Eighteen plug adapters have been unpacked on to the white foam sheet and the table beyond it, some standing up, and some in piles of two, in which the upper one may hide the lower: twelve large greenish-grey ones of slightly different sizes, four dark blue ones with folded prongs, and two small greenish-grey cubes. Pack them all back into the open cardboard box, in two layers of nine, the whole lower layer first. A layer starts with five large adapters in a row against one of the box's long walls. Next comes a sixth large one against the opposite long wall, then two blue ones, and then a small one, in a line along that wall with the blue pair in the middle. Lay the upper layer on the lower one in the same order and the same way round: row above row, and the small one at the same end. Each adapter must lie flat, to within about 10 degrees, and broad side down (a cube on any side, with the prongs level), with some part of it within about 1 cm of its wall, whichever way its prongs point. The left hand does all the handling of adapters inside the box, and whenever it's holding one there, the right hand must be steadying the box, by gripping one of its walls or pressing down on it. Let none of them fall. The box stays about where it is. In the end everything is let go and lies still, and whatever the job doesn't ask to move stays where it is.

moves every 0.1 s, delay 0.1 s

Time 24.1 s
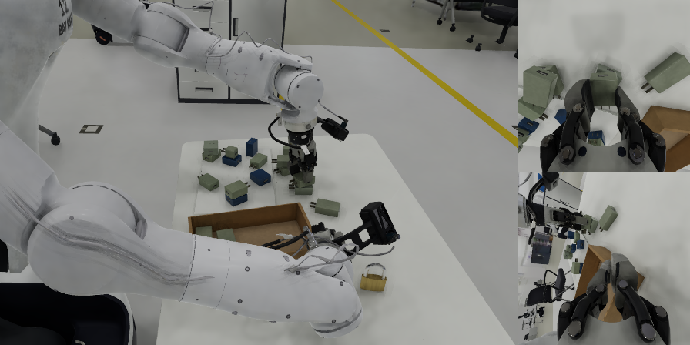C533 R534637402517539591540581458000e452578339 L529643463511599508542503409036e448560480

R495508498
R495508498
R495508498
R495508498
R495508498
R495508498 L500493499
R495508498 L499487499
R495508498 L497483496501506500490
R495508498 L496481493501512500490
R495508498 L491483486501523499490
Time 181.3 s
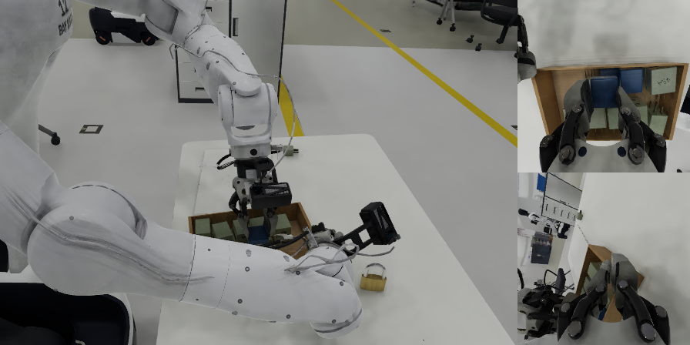C533 R534637402517539590540581457000e452578339 L502633398511591460402503480038e454546484

R495508498 L503496498
R495508498 L503496498
R495508498 L503496498
R495508498 L502496498
R495508498 L501498499
R495508498
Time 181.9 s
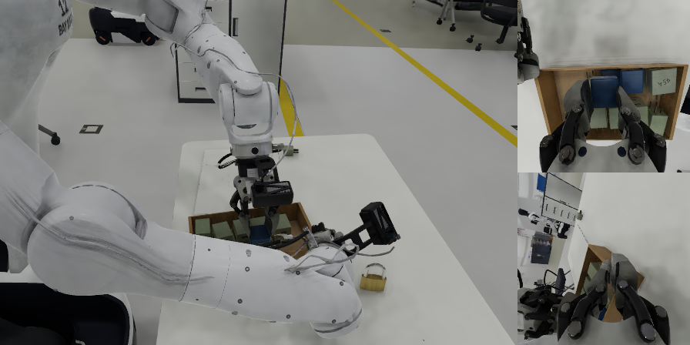C533 R534637402517539590540581457000e452578339 L502632398512591460402503479038e454546484

R495508498
R495508498
R495508498 L501505499
R495508498 L501511499
R495508498 L500519501
R495508498 L498524501
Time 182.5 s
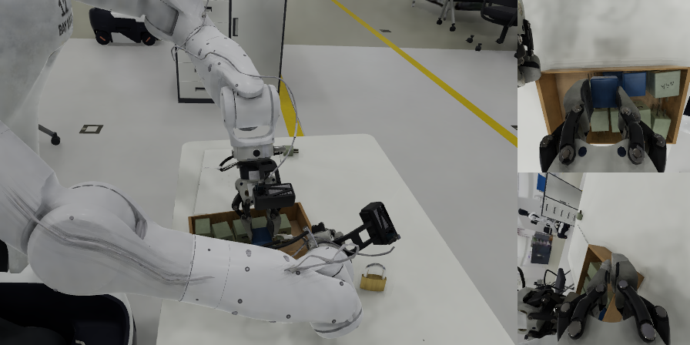C533 R534637402517539590540581457000e452578339 L503634397512591459402504479038e454547483

R495508498 L493518499
R495508498 L488511496
R495508498 L491508497
R495508498 L494509499
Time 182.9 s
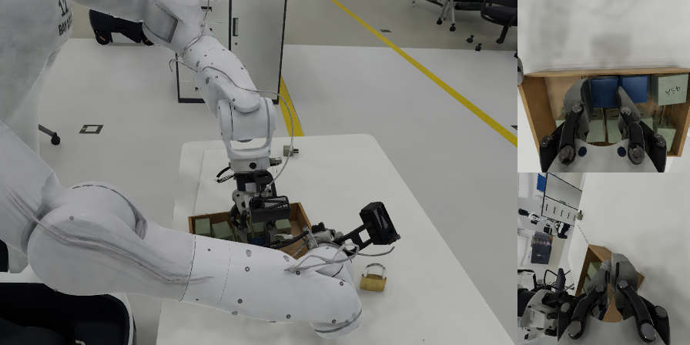C533 R534637402517539590540581457000e452578339 L501640396512591459402504479038e453550481

R495508498 L498507500
R495508498 L499504501
R495508498 L499502501501500500514
R495508498 L499502501501500500505
